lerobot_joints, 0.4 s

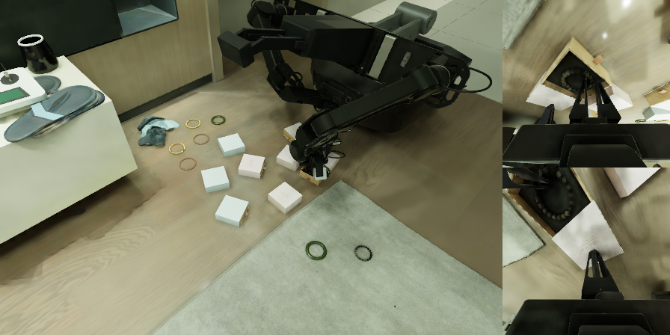R joints 61 163 -88 -60 -55 41, 15 108 51, 14 9 -99, -45 -88 -15, 0. L joints -33 123 -46 -52 21 -69, 133 119 38, -10 -14 -98, 83 -56 0, 14. Camera 862 617 948, -45 -52 -73, -76 65 0
{"right_j1.pos": 61.2, "right_j2.pos": 162.6, "right_j3.pos": -88.2, "right_j4.pos": -59.7, "right_j5.pos": -55.4, "right_j6.pos": 41.0, "right_grip.pos": 0, "left_j1.pos": -32.9, "left_j2.pos": 122.9, "left_j3.pos": -46.3, "left_j4.pos": -52.4, "left_j5.pos": 21.4, "left_j6.pos": -68.9, "left_grip.pos": 14}

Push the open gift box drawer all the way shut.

{"right_j1.pos": 61.2, "right_j2.pos": 162.6, "right_j3.pos": -88.2, "right_j4.pos": -59.7, "right_j5.pos": -55.4, "right_j6.pos": 41.0, "right_grip.pos": 0, "left_j1.pos": -31.5, "left_j2.pos": 114.1, "left_j3.pos": -49.8, "left_j4.pos": -32.7, "left_j5.pos": 20.2, "left_j6.pos": -49.2, "left_grip.pos": 13}
